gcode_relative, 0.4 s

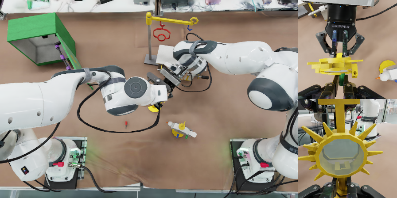R 273 15 111, -68 65 -35, 69 72 -1, 17. L 235 27 198, 19 -16 -97, -64 -77 0, 10. Camera -38 26 1051, 32 2 -95, 0 -100 -2

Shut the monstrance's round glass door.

T1 G91 G1 X0.1 Y-0.4 Z0.0 A0.0 B0.0 C0.0 S0.1
T2 G91 G1 X0.7 Y-2.3 Z0.0 A0.0 B0.0 C2.1 S0.0
